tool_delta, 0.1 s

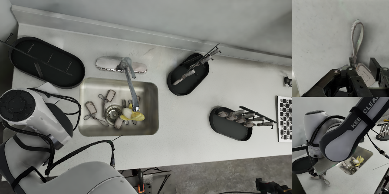R -129 804 72, -4 100 7, -100 -4 4, 31. Camera 1018, 35 92 17, 93 -36 0

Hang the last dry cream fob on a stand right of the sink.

R494495510504499495499
